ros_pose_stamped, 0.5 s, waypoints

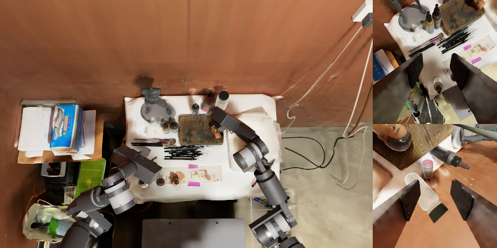R 630 -93 131, 63 37 -68, 23 75 62, 45. L 439 176 178, 38 -23 -90, -52 -86 0, 43. Camera 228 39 1322, 28 0 -96, 0 -100 0
right_pose: {position: {x: 0.6298, y: -0.0928, z: 0.1307}, orientation: {x: 0.219, y: 0.890, z: 0.280, w: 0.287}}
right_gripper: {position: 0.0452}
left_pose: {position: {x: 0.4392, y: 0.1764, z: 0.1782}, orientation: {x: 0.939, y: -0.261, z: 0.217, w: 0.060}}
left_gripper: {position: 0.0427}

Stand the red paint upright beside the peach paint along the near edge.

right_pose: {position: {x: 0.6682, y: -0.0653, z: 0.0717}, orientation: {x: 0.254, y: 0.882, z: 0.289, w: 0.273}}
left_pose: {position: {x: 0.4391, y: 0.1763, z: 0.1782}, orientation: {x: 0.939, y: -0.261, z: 0.217, w: 0.060}}
left_gripper: {position: 0.0424}
